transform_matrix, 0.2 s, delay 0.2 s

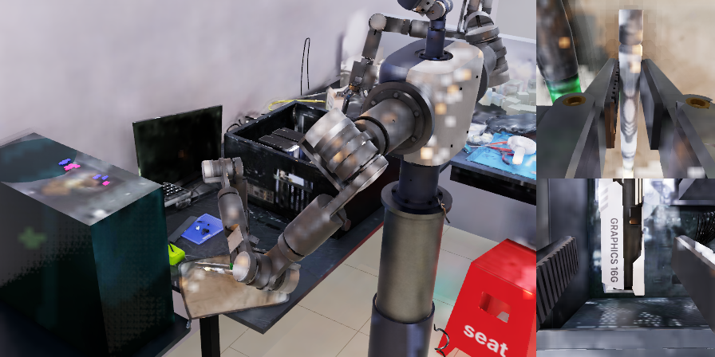R 442 -417 263, 3 38 -93, 100 -5 1, 61. L 392 269 43, 1 -1 -100, -36 93 -1, 14. Camera -625 1514 1222, 52 -71 -48, -81 -59 0
right matrix: 0.046 0.999 0.026 0.442 0.925 -0.053 0.377 -0.417 0.378 0.007 -0.926 0.263; gripper: 0.061
left matrix: -0.933 -0.361 0.006 0.392 -0.361 0.933 -0.005 0.269 -0.003 -0.007 -1.000 0.043; gripper: 0.014

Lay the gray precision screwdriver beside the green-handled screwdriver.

right matrix: 0.050 0.998 0.023 0.441 0.923 -0.055 0.381 -0.419 0.382 0.003 -0.924 0.259; gripper: 0.063
left matrix: -0.933 -0.360 0.002 0.391 -0.360 0.933 0.001 0.270 -0.003 0.000 -1.000 0.023; gripper: 0.000
